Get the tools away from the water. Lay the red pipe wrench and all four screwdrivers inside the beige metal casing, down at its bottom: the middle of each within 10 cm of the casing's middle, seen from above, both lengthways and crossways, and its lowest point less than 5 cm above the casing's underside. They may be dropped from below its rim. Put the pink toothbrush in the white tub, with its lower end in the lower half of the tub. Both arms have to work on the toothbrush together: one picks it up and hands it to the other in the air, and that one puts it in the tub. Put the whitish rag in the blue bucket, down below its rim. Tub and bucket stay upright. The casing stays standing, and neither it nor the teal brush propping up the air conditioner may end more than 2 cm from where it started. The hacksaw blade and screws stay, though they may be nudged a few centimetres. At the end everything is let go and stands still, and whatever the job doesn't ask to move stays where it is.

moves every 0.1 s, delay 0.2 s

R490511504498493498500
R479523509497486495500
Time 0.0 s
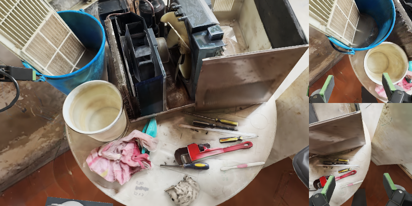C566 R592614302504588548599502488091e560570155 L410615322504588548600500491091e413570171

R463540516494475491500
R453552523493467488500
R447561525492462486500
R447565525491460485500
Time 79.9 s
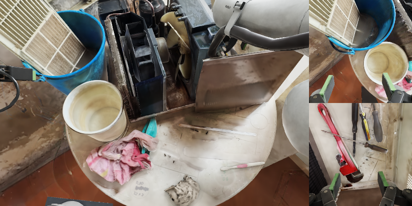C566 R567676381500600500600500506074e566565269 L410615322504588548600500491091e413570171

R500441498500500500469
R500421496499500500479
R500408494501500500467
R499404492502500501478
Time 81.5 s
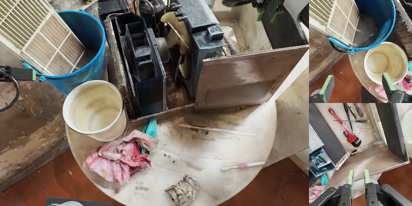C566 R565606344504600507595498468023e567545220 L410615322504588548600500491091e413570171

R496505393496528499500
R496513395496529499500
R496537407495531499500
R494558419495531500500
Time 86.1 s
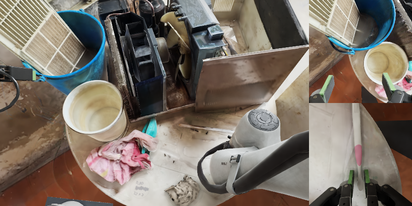C566 R559711274501598483513483402020e563546233 L410615322504588548600500491091e413570171

R501500499500501498490
R501500499500501499491
R501500499500500499491
hold
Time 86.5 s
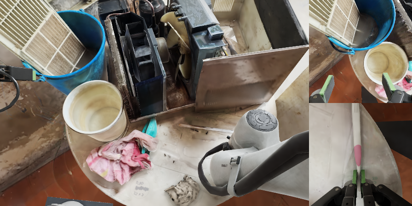C566 R559711274502598483512483402010e563546233 L410615322504588548600500491091e413570171

hold
hold
hold
R501492499
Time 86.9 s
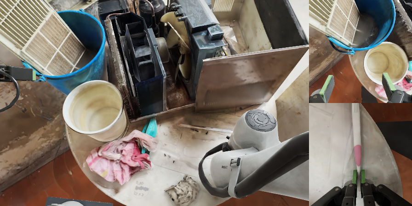C566 R559711274502598483513483402010e563546232 L410615322504588548600500491091e413570171

R501483499
R501470502
R500459505
R497447512
R495440517
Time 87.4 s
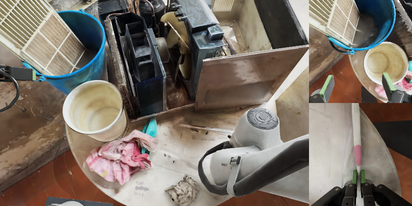C566 R560707275502598481511481402010e562545226 L410615322504588548600500491091e413570171

R495452513
R494467507501498503491
R494483500500498503491
R492492497499499504491
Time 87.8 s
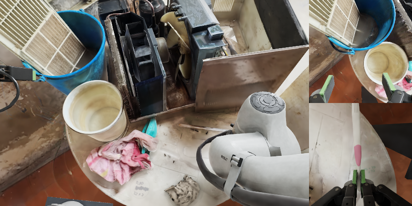C566 R560694280505598483510483402010e558544212 L410615322504588548600500491091e413570171

R492496496499499504491
R492496496499499504491
R493496497499498504491
R496496498
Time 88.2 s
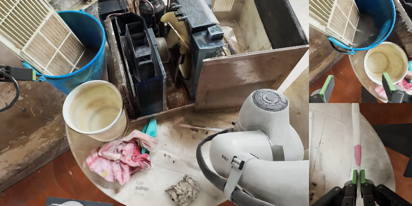C566 R559693279504598483511483402010e558545208 L410615322504588548600500491091e413570171

R498497500
hold
hold
hold
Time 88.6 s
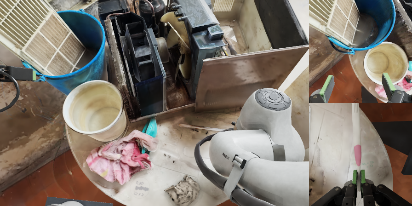C566 R558692279502598483513482402010e558545207 L410615322504588548600500491091e413570171

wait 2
R495497500500493500491
R490493501501486501491
R483486503502476502491
R478480505502468503491
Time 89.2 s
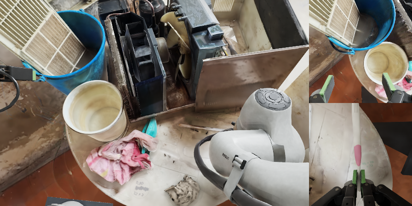C566 R557692279502598483518482403010e558545205 L410615322504588548600500491091e413570171

R474476506502463503491
R473474506503461503491
R473474506503459503491
R474474506503459503491
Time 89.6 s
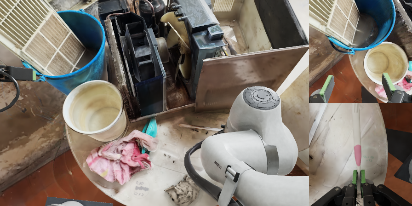C566 R550686280504599485551485415010e560546200 L410615322504588548600500491091e413570171

R474475506503458503491
R475475507504458503491
R474475507504458503491
R474474508505458503491
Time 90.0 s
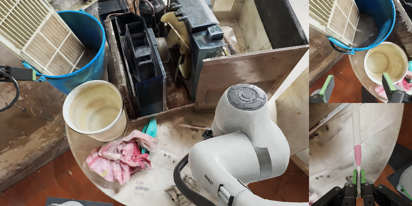C566 R541679282504599490582491443010e563547193 L410615322504588548600500491091e413570171

R473474508506458503491 L506498497501508499500
R473473509507459504491 L511496494502515498500
R472473509508459504491 L520493489503527495490
R471473509509459505491 L527490484504535493490
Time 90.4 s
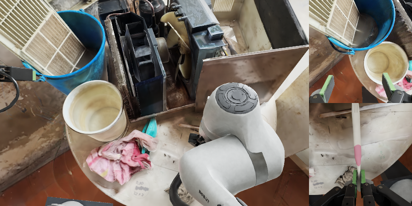C566 R531672283501600497598499482010e568548188 L410615322506588548599501487091e410571171

R468473510511460505491 L533488480505541491486
R466473510512460507491 L536486478505544491493
R464473512514461508491 L537486478505545491489
R462473513515461510491 L537485478506545491494
